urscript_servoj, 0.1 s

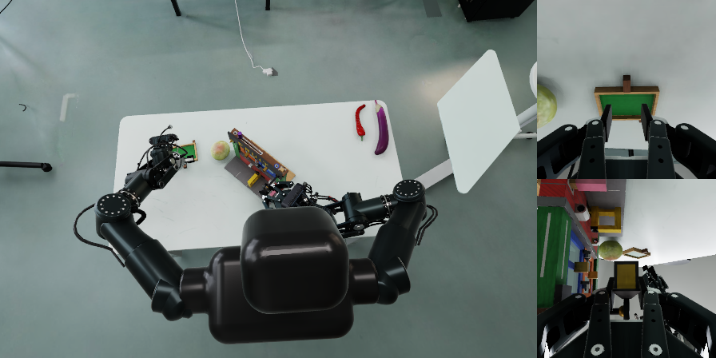R joints 62 -28 -9 121 -103 1 -44, 313 15 177, 57 66 -49, -75 66 0, 31. L joints -72 38 10 -65 47 -29 29, 478 338 87, 38 5 -92, -12 99 1, 36. Camera 9 17 1214, 31 -1 -95, -7 -100 -1
servoj([1.0847, -0.4951, -0.1566, 2.1106, -1.7989, 0.0180, -0.7695]) # right
rq_move(166) # right
servoj([-1.2584, 0.6708, 0.1826, -1.1315, 0.8233, -0.5035, 0.5013]) # left
rq_move(149) # left

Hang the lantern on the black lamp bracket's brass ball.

servoj([1.0326, -0.5086, -0.1024, 2.1128, -1.8153, 0.0540, -0.7750]) # right
rq_move(255) # right
